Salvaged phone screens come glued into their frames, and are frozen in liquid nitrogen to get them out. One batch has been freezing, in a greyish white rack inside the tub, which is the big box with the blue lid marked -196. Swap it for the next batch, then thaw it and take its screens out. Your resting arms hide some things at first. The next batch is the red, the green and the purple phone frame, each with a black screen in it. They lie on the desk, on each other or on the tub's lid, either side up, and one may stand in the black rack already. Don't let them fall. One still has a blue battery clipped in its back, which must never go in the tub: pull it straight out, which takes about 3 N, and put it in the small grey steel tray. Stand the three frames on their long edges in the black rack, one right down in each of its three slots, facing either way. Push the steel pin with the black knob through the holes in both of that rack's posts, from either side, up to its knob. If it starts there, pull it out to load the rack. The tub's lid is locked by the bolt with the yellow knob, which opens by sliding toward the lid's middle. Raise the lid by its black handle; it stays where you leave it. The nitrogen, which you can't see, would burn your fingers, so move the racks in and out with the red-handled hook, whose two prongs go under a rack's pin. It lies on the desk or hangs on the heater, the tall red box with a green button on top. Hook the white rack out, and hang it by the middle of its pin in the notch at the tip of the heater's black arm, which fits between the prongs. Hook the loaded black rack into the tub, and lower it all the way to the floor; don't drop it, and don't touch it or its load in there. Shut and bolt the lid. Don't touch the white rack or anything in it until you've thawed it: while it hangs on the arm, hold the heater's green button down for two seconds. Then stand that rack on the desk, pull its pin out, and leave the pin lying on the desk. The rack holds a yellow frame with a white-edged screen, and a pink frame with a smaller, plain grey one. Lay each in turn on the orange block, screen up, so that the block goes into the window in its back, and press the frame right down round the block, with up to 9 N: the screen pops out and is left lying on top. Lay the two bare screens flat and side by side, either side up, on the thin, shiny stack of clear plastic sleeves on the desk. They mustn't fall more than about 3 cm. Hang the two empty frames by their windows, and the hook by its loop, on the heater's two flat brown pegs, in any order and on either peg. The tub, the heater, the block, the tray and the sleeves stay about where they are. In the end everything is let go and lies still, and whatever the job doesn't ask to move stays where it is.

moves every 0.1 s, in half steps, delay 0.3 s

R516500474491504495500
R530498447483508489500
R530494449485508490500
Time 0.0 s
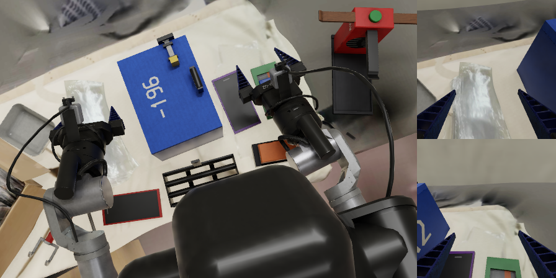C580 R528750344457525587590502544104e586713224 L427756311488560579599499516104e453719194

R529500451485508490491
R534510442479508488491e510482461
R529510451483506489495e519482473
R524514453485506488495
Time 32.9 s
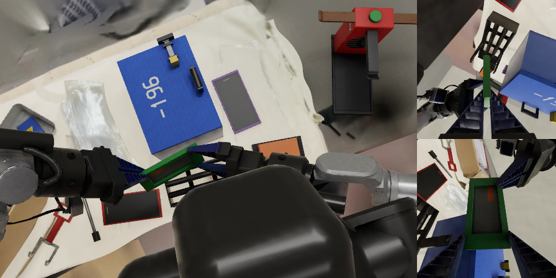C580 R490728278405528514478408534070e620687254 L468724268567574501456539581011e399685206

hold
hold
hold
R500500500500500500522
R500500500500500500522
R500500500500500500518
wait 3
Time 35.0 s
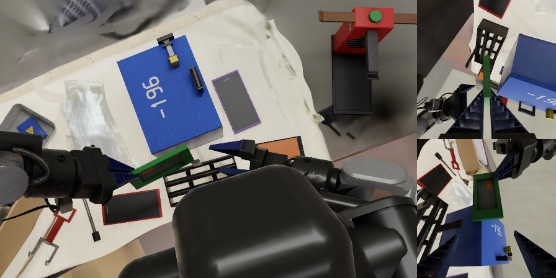C580 R503726277406530517479412542090e627677245 L461727269565576503459532585011e399684202

R516522504481512495500 L483544464515506506490
R516524502478514496500 L497548456519510507490
R516522502480514497500 L503544456515510506490
R516522502480514497500 L525530460515508506490
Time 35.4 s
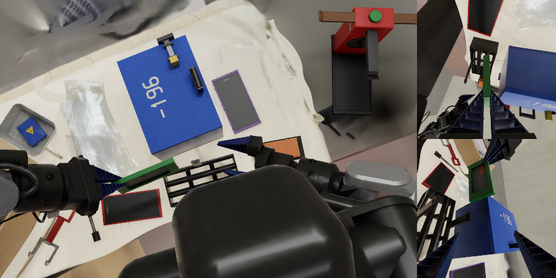C580 R507731279409536521482420557090e628675243 L453736265563578509464519591011e400685193

R516524504478514496500 L545522459517508506490
R516522504480512497500 L554518458518510504490
R518526504476516495500 L530510477510506502490
R523532508470520493500 L510502491
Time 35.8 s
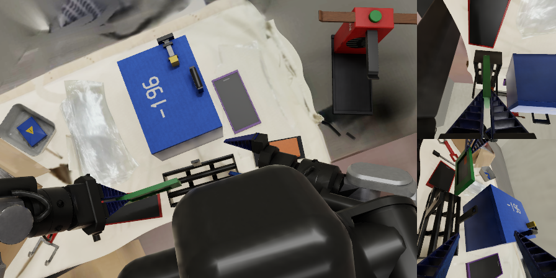C580 R510735280412542525486430570090e628675242 L456744256559579514469506595011e404685182

R520530510472520494500
R520528510474522495500
R517526511475524497500
R517526513477526498500
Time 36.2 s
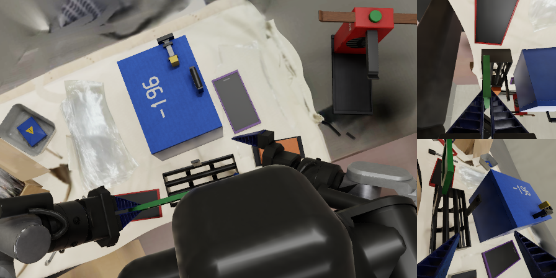C580 R514741281417549527494445584090e628675243 L461746252559579517473500596011e407686176

R516528514477526498500
R516526514477528498500
R515524518481528499500
R513522518481528499500
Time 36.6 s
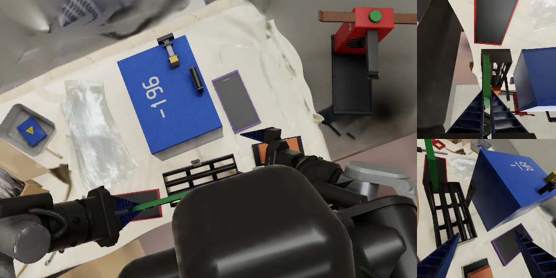C580 R517747284424556532509461592090e627677241 L461746252559579517473500596011e407686175

R514524520482530497500
R511522521485532499500
R509520521485532499500
R510522519485532499500
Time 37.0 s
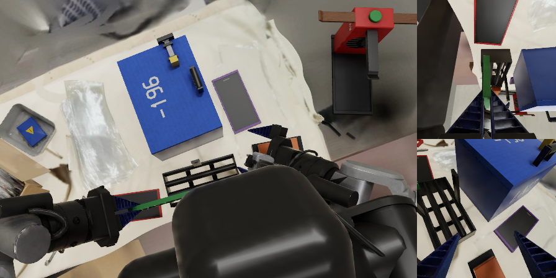C580 R520752288432562538528475592090e625683238 L461746252559579517473500596011e407686175

R507518522487532500500
R508518524487534500500
R507516526489534500500
R507516528492534499500
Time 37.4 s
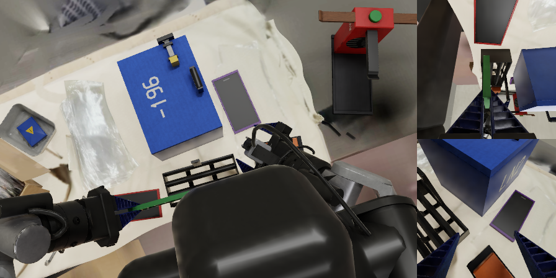C580 R522755292442567546549484585090e618691231 L461746252559579517473500596011e407686175

R505516525492536499500
R504516525492536499500
R504514525492532499496
R502510522494528500500
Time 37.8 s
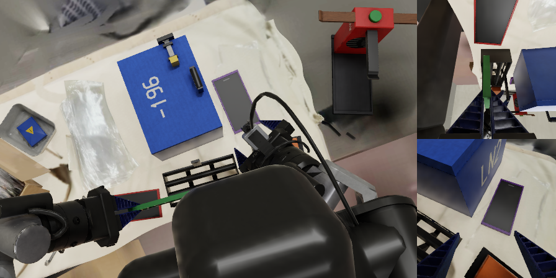C580 R524759298455571554570490571090e608701226 L461746252559579517473500596011e407686175

R502508518496522499500
R499506508498512499500
R500506506498510499500
R502508507496514499500
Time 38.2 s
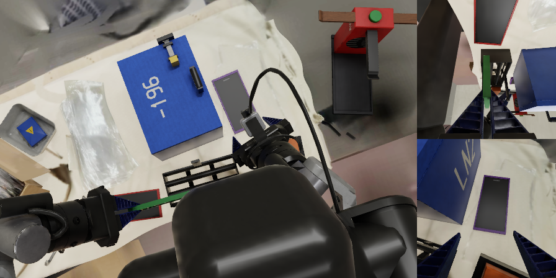C580 R524761302468574559584492554087e596709222 L461746252559579517473500596011e407686175

R500506511498516499500
R500506511498514499500
R499508508496514500500
R500504506498508499500
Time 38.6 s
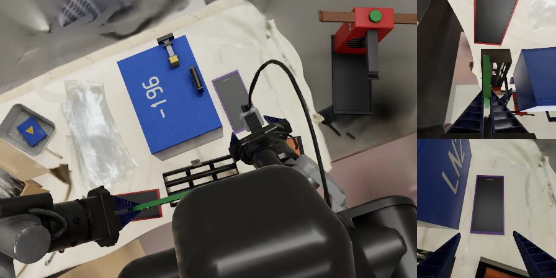C580 R525762305475575561589493546087e590711222 L461746252559579517473500596011e407686175

Re505502510
Re509500510
hold
R501504498
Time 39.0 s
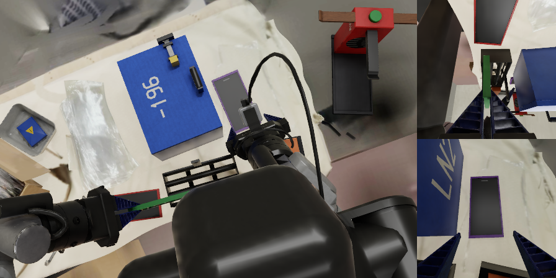C580 R525763306479576562592493539087e586713222 L461746252559579517473500596011e407686175

R501504498
R501502498
hold
hold
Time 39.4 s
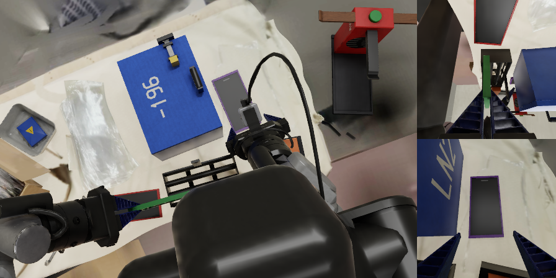C580 R525763306479576562592493539087e587713223 L461746252559579517473500596011e407686176

R499526508 L530504507
R496550516 L558510515501500498490
R497556518 L564510517
R498538512e504502523 L561508518
R498524506e509500522 L565508520
R496516505 L558506517
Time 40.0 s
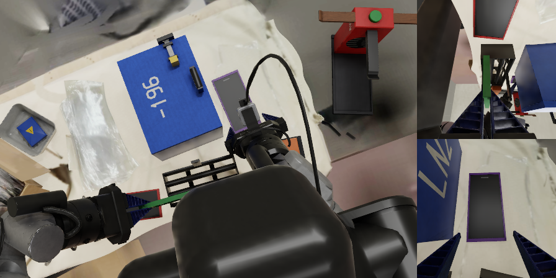C580 R524769308479576562592493539087e586713224 L468747254560579517472500596011e409690178

R497518503 L550516514
R498520506 L550528514e536540518
R499514504500500500460 L533542508e534532506
R497504501500500500460 L511546504
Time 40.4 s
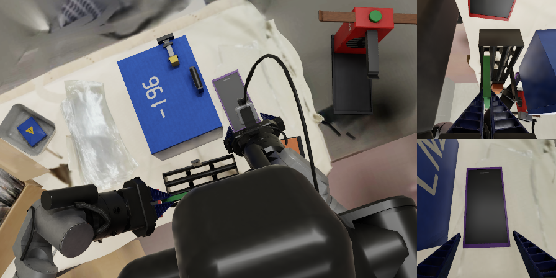C580 R524774310479576562592493539087e587714227 L480749257560578517472500596011e412697184

R497498501500502500460e510498514 L497536501
R497498501500502500460e511498517 L500528500
R499498502500498500460 L499528502
L498528499
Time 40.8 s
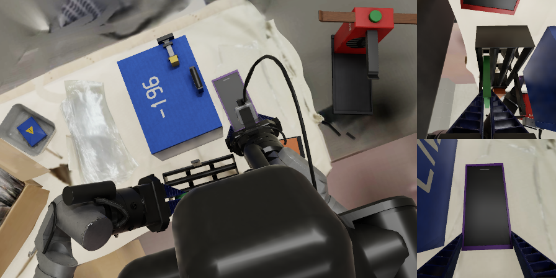C580 R524776310480576562592493539076e587714228 L486756259560578517473500596011e418703186

L498524499
L498518499
L498510499
L497510501
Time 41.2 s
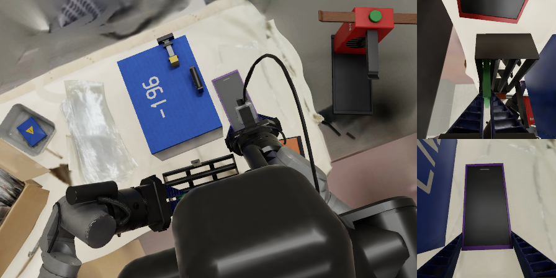C580 R523776310480576562592493539076e588714230 L486761259560578517473500596011e419704185

L499514502
L499516502
L497516501
L497510501
